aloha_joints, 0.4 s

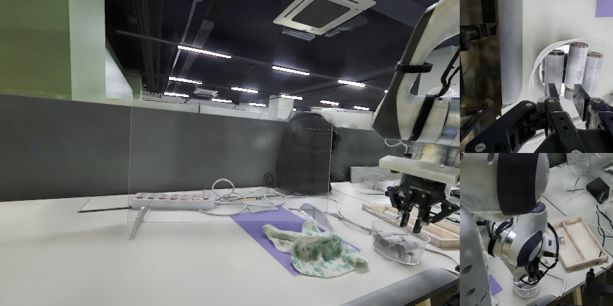R joints -49 11 3 -152 17 166 27, 296 -316 96, 9 0 -100, 100 0 9, 24. Camera 51 318 308, 91 -39 -11, -39 -92 6
[-0.847, 0.197, 0.049, -2.654, 0.299, 2.902, 0.469, 0.28]

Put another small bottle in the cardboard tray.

[-0.846, 0.234, 0.052, -2.652, 0.332, 2.938, 0.473, 0.27]
